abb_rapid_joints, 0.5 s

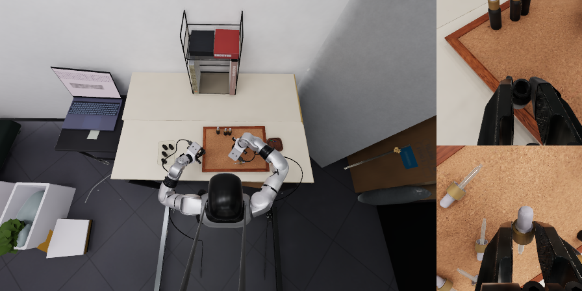R joints -85 -49 71 10 5 -15 74, 305 -54 104, 1 27 -96, 51 83 24, 19. L joints -19 51 1 -31 -48 63 -20, 303 127 102, 62 -55 -56, -66 -75 1, 15. Camera -28 23 1045, 36 2 -93, 1 -100 -1
T_ROB_R: MoveAbsJ [-84.8,-49.4,70.6,10.1,4.7,-14.6,73.7], vmax, fine, tool0;
T_ROB_R: g_MoveTo 19.0;
T_ROB_L: MoveAbsJ [-18.7,51.2,1.3,-31.4,-47.7,62.5,-19.6], vmax, fine, tool0;
T_ROB_L: g_MoveTo 15.0;

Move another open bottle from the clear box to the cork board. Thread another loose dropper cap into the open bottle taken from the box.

T_ROB_R: MoveAbsJ [-83.8,-51.3,67.1,16.7,18.1,-15.6,76.3], vmax, fine, tool0;
T_ROB_R: g_MoveTo 0.0;
T_ROB_L: MoveAbsJ [-27.1,43.5,-12.9,-29.7,-44.7,67.9,-12.3], vmax, fine, tool0;
T_ROB_L: g_MoveTo 0.0;
